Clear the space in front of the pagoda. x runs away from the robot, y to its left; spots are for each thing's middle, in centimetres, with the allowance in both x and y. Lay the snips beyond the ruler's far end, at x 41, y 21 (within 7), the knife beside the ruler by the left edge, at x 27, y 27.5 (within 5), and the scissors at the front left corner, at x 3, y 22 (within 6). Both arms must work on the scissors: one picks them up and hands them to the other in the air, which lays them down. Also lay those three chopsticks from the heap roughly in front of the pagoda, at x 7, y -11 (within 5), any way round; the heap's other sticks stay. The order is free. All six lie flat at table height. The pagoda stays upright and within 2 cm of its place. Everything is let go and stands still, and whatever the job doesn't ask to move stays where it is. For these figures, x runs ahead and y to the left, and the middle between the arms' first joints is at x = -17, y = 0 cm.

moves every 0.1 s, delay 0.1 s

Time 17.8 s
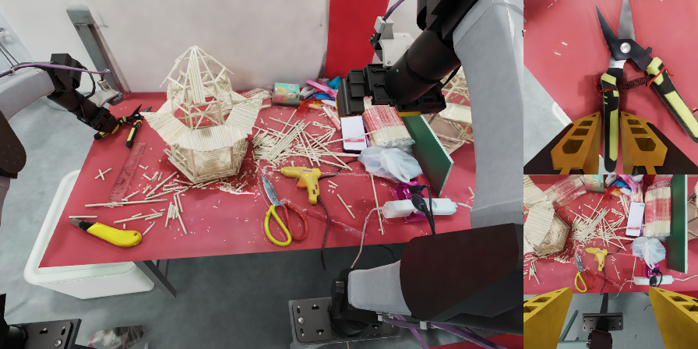C551 R551574345500590543600498505093 L387646409524592532583498445020

hold
hold
L499499500500499500529
L499499500500499500529
L499499499500499501524
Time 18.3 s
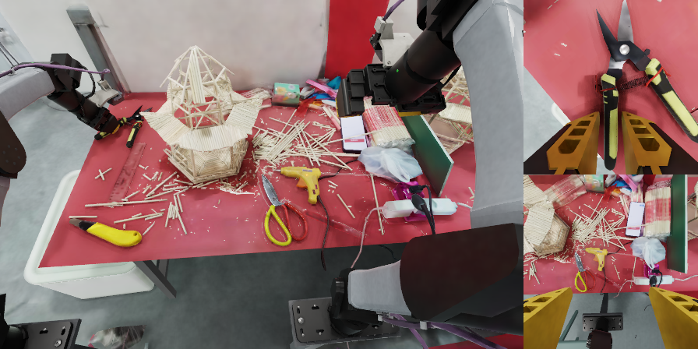C551 R551574345500590543600498505093 L388646409524592532583497445035

L498500499
L498500498
L497500498
L498500498
L497489497500499500500
L497477496502499499500
L497464494503499498500
L498450492505500497500
L499441486507503497500
